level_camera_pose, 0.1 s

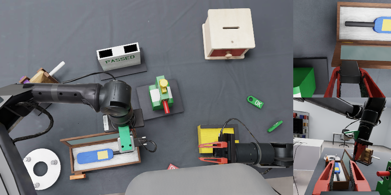R 158 711 5, -99 -13 0, 2 -11 99, 27. L -60 769 80, 3 98 -17, -99 0 -16, 20. Camera 921, 0 98 22, 100 0 0
R540678251401487500502489599027 L485692270503598483401500484020

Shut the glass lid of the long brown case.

L486692265503597478401499484014
